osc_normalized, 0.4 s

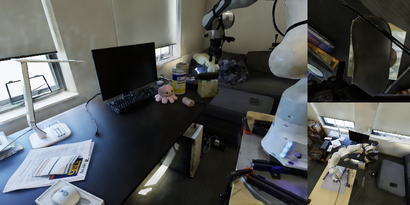R 406 -572 245, 0 1 -100, -63 78 1, 86. Camera 154 625 504, 50 -75 -44, -85 -53 -5

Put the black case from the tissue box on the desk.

[0.000, -0.001, 0.002, 0.000, 0.000, 0.000, -0.97]
